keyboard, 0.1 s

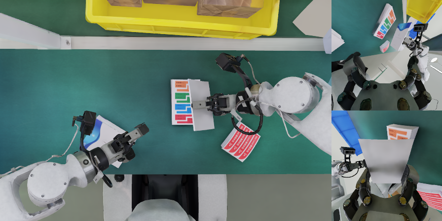R 106 766 -89, -76 64 -14, 65 75 -9, 91. L -65 716 -167, 74 61 29, 37 -73 58, 117. Camera 876, 0 99 -13, 100 0 0

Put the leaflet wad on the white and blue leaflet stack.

R> a10 r3 s3 k1 j3 x24 L> d6 r2 w2 i1 e1 l3
